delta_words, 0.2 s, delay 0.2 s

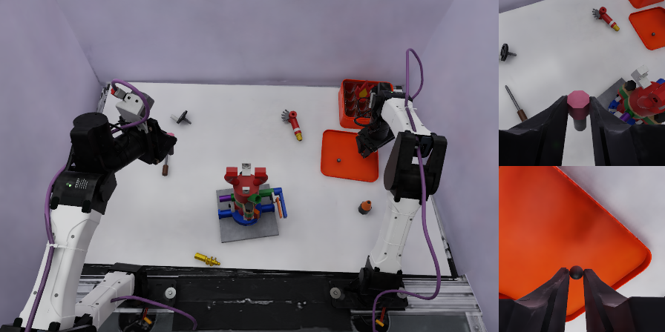R 378 917 598, 21 97 9, 51 -2 -86, 13. L -182 629 449, 54 31 78, 84 -16 -51, 20. Camera 965, 0 86 51, 100 0 0

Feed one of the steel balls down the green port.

R right 1 up 16 away 3 tipaway 2 tipright 1 close 13 L tipaway 0 close 20
